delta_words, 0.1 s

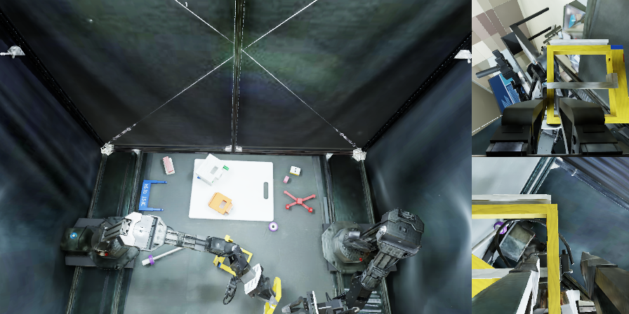R 191 1096 -63, -94 30 -17, -17 -83 -54, 26. L 155 1081 -25, 63 33 -70, 17 83 53, 9. Camera 1254, 2 91 42, 100 -3 0

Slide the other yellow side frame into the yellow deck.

R left 17 down 10 near 14 ccw 1 close 1 L close 9
